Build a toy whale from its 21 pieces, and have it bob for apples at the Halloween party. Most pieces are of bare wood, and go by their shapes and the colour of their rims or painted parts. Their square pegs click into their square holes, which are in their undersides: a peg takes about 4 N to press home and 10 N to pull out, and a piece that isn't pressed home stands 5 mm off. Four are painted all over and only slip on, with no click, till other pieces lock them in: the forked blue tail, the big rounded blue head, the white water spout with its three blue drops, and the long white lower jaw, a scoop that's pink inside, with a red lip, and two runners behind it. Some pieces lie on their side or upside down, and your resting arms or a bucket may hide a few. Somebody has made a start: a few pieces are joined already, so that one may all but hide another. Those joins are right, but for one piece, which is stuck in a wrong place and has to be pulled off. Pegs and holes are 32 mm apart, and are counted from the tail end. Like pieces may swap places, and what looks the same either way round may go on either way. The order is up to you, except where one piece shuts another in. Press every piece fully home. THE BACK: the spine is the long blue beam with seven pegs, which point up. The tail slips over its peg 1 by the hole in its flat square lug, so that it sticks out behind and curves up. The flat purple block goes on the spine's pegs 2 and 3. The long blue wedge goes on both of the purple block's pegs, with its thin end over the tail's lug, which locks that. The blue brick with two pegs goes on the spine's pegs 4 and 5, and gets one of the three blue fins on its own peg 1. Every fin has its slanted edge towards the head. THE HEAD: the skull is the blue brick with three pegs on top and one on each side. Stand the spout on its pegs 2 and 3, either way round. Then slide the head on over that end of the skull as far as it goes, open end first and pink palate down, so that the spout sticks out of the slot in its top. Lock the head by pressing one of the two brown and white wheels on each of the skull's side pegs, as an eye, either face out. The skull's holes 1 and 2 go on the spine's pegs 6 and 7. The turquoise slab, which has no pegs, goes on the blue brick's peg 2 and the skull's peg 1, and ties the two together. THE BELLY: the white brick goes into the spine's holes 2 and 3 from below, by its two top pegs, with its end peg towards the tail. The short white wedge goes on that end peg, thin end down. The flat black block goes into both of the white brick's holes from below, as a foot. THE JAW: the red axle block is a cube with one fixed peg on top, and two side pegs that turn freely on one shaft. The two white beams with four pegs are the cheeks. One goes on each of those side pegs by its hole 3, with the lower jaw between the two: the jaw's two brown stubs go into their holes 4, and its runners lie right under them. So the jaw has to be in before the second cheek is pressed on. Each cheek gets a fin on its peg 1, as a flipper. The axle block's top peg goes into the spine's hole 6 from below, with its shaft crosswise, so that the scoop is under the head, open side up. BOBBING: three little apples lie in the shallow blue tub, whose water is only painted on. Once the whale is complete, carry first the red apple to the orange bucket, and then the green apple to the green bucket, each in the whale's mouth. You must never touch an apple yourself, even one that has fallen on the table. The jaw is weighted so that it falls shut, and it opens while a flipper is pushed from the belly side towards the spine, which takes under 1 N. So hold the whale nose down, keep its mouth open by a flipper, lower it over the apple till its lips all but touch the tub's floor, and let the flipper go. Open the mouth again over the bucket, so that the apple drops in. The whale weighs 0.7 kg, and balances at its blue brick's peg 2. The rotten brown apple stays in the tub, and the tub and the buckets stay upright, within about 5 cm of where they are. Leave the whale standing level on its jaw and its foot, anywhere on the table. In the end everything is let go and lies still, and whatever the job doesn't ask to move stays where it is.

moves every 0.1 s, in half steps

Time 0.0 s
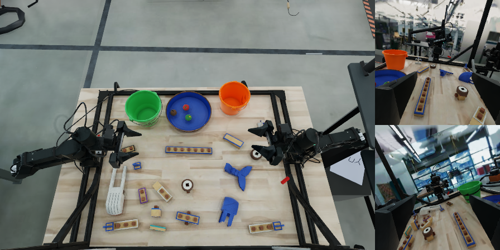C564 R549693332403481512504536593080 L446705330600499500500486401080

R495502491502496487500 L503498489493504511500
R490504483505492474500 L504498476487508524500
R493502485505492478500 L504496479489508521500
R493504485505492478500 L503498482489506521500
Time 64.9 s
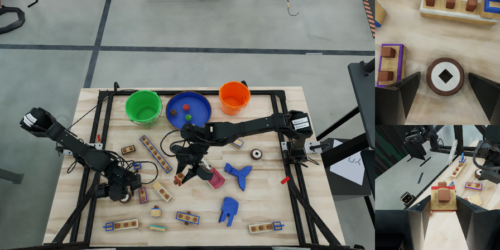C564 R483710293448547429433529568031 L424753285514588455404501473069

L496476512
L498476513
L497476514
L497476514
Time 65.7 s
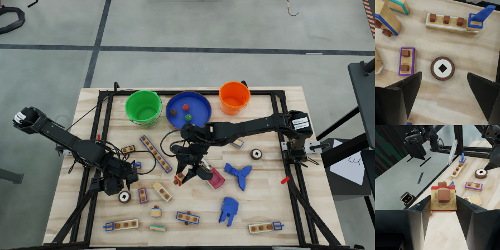C564 R483710293448547429433529568031 L424739289513588455404501473066

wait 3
L500500500498496501500
L501500497499494503500
L501500497499492505500
L501498497497488507500
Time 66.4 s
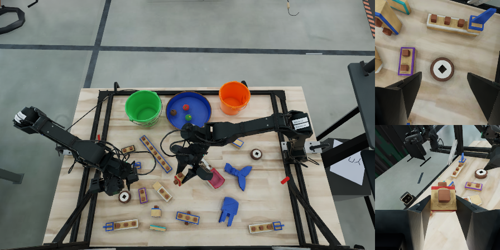C564 R483710293448547429433529568031 L424739288513588455405498469066

L502498496498484508500
L503500493497482511500
L506500494497478511500
L506498494497476514500
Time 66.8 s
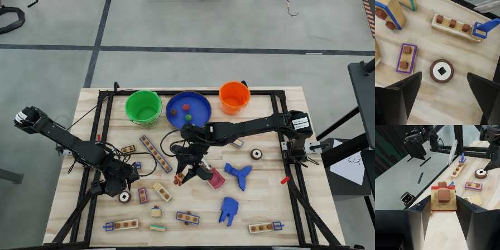C564 R483710293448547429433529568031 L424739287513589455410491457066

L505498492497474514500
L504498491496472516500
L504498491494470518500
L505496490494468518500
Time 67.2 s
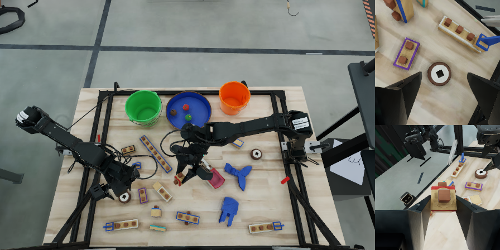C564 R483710293448547429433529568031 L425739286512589456422481441066

L507498491495468519500
L507498489495466519500
L507500489496462521500
L508498486495462522500
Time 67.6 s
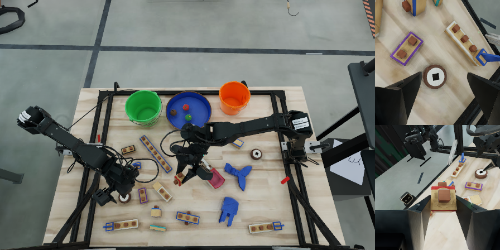C564 R483710293448547429433529568031 L426739284510589456442470424066

L506498487495460522500
L506498487495460522500
L507498484495458522500
L508500486496456524500
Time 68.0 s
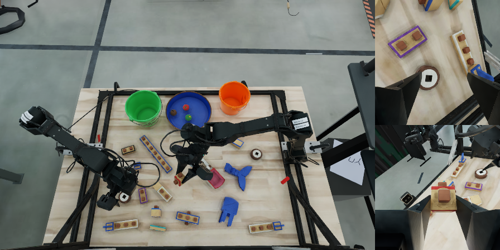C564 R483710293448547429433529568031 L427739282509590457470461413066

L507500484496456524500
L507500484494456525500
L508498486494456525500
L507500484494456525500
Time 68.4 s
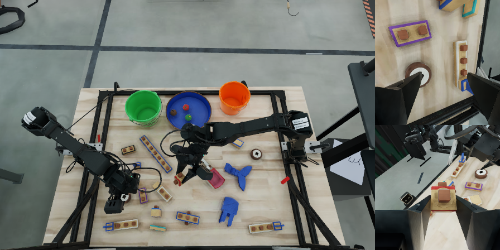C564 R483710293448547429433529568031 L428739279508590457504457410066

L506500482496456524500
L506500482496454524500
L508500481496454524500
L509502483496456524500
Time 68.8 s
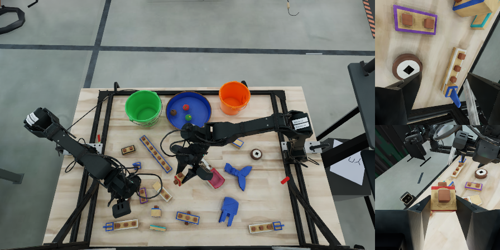C564 R483710293448547429433529568031 L429740276507590457539458418066

L507500484496456524500
L504502484496456524500
L506502482496456524500
L506502482496456524500
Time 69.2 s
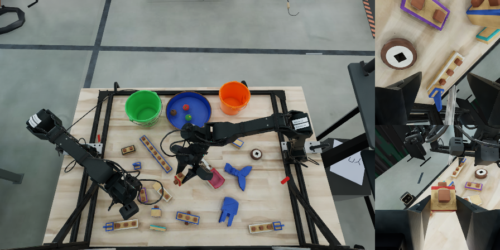C564 R483710293448547429433529568031 L429740272505590458567465435066

L506500482495458522500
L504504484496458521500
L504504484496460521500
L505502485496462521500
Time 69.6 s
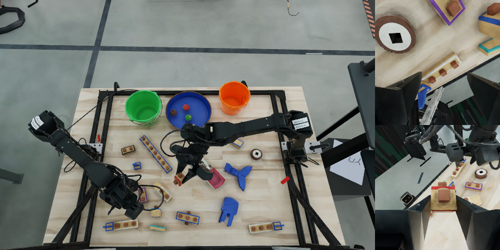C564 R483710293448547429433529568031 L430741269505590457587475457066

L505502485496464521500
L503502486497464518500
L503502486498466515500
L503502486498468515500
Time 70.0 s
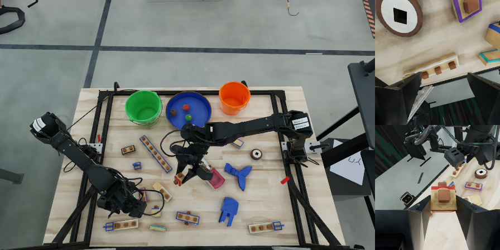C564 R483710293448547429433529568031 L430741266504590457597486480066

L504502488498472515500
L503502489497472514500
L503500489498474513500
L501502490498478513500
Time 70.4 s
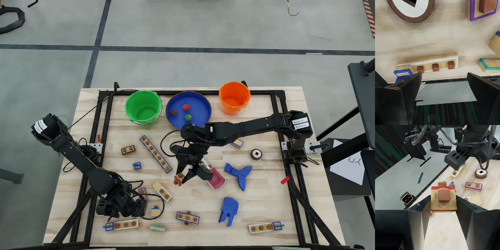C564 R484710293448547429433529568031 L431741263504590457600495498066

L502502492497480511500
L500504493498482508500
L503500493500486507500
L502502496499488505500
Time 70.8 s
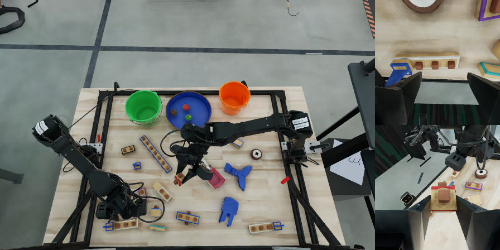C564 R484710293448547429433529568031 L431742262504590457600500509066

L501502497500490504500
L499502498499494503500
hold
hold
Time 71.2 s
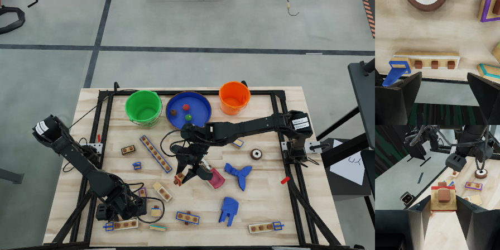C564 R484710293448547429433529568031 L431742262504590457599501513066

hold
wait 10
L501510495
L502522492
L502528487
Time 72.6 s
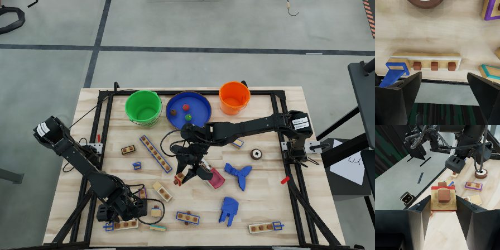C564 R484710293448547429433529568031 L431744260504590457599501512066

L502518492
L502516492
L502520492
L500518493
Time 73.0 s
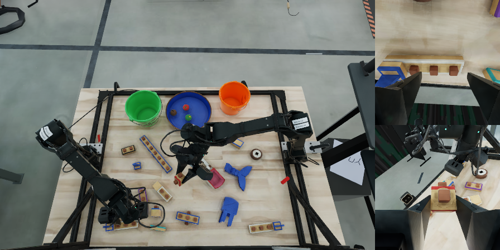C564 R484710293448547429433529568031 L431748259504590457599501512066

L500514496
L501514495
L501514495
L501508495
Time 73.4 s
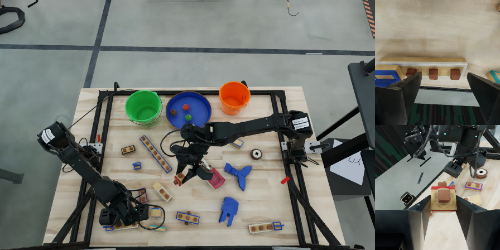C564 R484710293448547429433529568031 L431750258504590457599501512066

L499504498500500500463
L500502500500500500463
L500502500500500500475
L500502500501500502485
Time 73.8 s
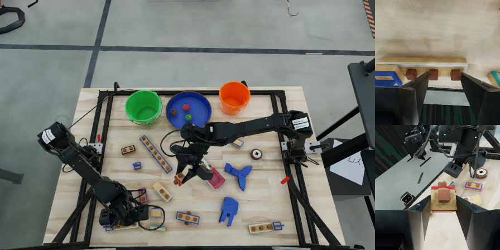C564 R484710293448547429433529568031 L431751257504590457599501512045

L500500500500500500485
L501500502500500500485
L498484501
L500466500
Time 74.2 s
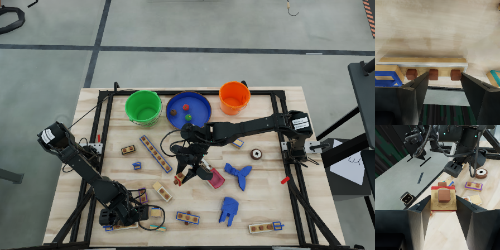C564 R484710293448547429433529568031 L431749258504590457599502512045

L502454499
L502454499
L501472502
L500490500
